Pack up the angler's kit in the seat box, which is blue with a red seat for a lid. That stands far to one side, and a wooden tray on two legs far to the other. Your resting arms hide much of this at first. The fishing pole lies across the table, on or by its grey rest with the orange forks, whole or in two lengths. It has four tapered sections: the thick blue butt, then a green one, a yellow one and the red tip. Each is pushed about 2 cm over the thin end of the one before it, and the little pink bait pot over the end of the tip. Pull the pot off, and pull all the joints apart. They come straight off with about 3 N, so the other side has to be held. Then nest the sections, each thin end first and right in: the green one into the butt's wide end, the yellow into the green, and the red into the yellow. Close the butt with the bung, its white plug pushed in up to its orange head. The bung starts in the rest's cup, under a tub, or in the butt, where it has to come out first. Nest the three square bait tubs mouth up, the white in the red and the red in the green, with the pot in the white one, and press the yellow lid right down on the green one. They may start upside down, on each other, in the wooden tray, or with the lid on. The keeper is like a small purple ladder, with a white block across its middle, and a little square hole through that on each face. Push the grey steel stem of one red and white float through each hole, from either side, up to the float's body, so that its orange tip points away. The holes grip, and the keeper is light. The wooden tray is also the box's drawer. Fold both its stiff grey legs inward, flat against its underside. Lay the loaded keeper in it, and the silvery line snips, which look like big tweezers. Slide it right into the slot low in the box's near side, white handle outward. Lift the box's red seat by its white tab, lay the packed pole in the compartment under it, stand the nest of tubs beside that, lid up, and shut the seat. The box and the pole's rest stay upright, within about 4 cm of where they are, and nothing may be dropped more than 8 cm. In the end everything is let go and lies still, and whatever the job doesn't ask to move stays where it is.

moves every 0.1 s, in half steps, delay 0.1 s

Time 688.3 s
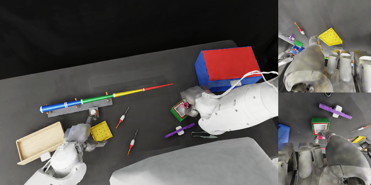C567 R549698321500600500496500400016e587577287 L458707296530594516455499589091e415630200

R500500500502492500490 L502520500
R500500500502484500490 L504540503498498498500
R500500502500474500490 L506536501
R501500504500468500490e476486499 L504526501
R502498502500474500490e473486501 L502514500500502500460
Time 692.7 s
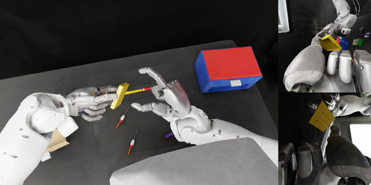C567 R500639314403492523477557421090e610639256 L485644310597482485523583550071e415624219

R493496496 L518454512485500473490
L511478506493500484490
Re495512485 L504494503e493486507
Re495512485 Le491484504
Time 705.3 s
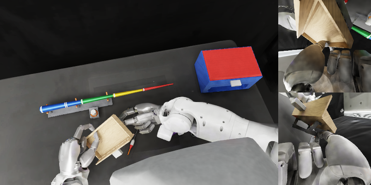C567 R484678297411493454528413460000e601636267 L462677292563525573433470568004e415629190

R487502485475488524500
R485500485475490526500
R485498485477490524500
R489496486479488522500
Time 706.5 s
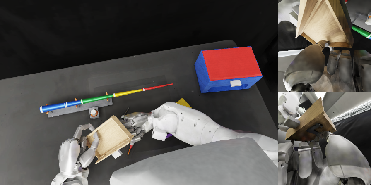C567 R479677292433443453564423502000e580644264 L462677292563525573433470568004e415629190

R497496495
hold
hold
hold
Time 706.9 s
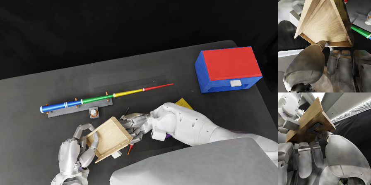C567 R479676291435441453566425504000e577644264 L462677292563525573433470568004e414628190

R502512509 L508480510493506493499
R507524518 L516460522486510487499
R506524520 L521432539477514483499
R504522519 L531410549470520476499e471458513
R502512511 L532400553469522473499e476464518
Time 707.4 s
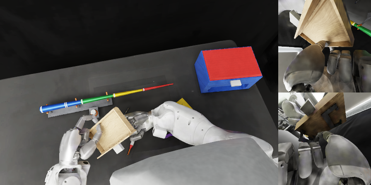C567 R480681295435440453566425504000e572644264 L467666298573527563438488577004e410623192

L536400554467524473499
R495478493493504507500 L536396556469524473499
R490454488485506515500 L538394556469524473499
R489426482473512525500 L538396554469524473499
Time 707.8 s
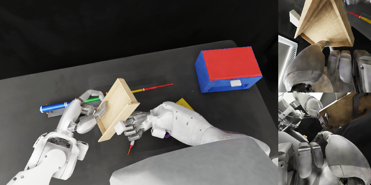C567 R479678294437436456569428506000e572645263 L476644310588523541454521586004e407618199

R484398477462516535500 L536398554470524474499
R496404489455518540500 L528420542477516481499
R505414507451520541500 L519446528484510487499
R515428517447518541500 L509474514493506493499
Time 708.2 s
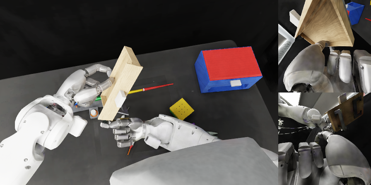C567 R477657292455412486587453514000e579650257 L482627320596515524472545585004e408618210

R524440523445518540500 L504492503e496490507
R529454528446516538500 Le495488503
R533468531446514534500 L496498501
R526478523458510526500
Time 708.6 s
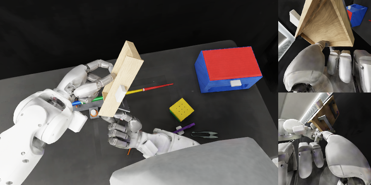C567 R482644297484406529598488514000e581654249 L483625321597513522474547585004e408617213

R519488516472506517500
R508496510486504507500
Re496504489
hold
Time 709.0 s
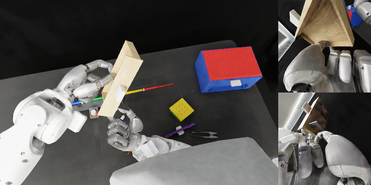C567 R485641301496411545599501510000e581656245 L483625321597513522474547585004e408617213

hold
hold
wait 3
R513492509503498494500
R525484519504498491500
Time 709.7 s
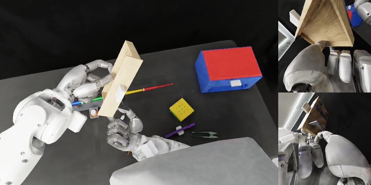C567 R486641301494411545599499511000e584655245 L483625321597513522474547584004e408617213

R524482521506494481500
R517484516510488471500
R516486513510486469500
R512486511508488469500
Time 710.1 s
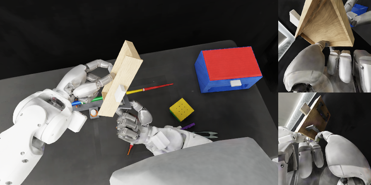C567 R489638304478411539597483517000e593652249 L483624321597513522474547585004e408617213

R508484510508488469500
R506484509510486469500
R504482511510486469500
R502482511510488469500
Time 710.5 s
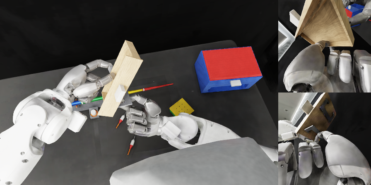C567 R491635306453417530588459525000e604644254 L483624321597513522474547584004e408617213

R500482508508488469500
R496482507508486469500
R495482507510486469500
R495482507510486469500
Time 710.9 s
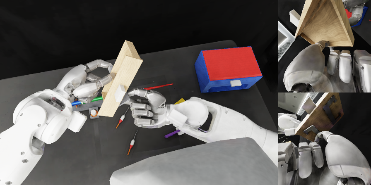C567 R490631308430431517571436530000e610635261 L483624321597513522474547584004e408617213

R495484505509488473500
R493486503509490477500
R493490503506492481500
R494490501505494485500e503464525
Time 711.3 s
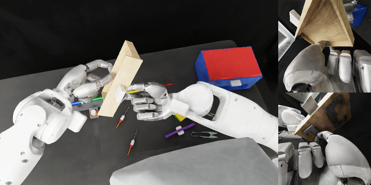C567 R489629308418443508556424531000e612629265 L483624321597513522474547584004e408617213

R494492501505494487500e503462525
R495490503504494489500
R496492501504494489500
R496494501504496489500
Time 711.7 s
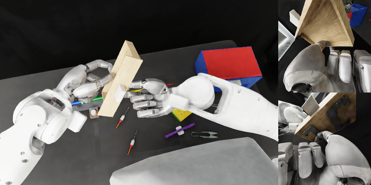C567 R488627308412453502546417531000e612623270 L483624321597513522474547584004e408617213

R498496502501498494500
R498496500e500484508
Re500486508
R500496500
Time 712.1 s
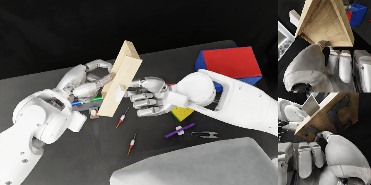C567 R487627309411455501543415531000e612621271 L483625321597513522474547584004e408617213

hold
hold
hold
R522508502502500498500 L490518488502502509499
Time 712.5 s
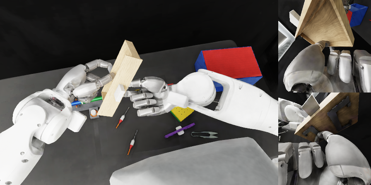C567 R487627309411455501543415531000e613620271 L483624321597513522474547584004e408616212

R544520505 L480536476505504515499
R542544506527490489514 L463558460509508526499
R530560504549480481507e506464513 L454576446511510535499
R521560506558478477506e495458524 L444586440513510539499
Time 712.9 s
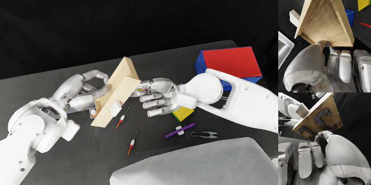C567 R494633309409460489537409521005e615618270 L478634314595527518472538588004e405613207

R517554509562478475500 L445588438513510539499
R513556507562476477500 L445588438513510539499
R513558505562476477500 L445588438515510540499
R513558505562476475508e488462520 L445588438512512541499
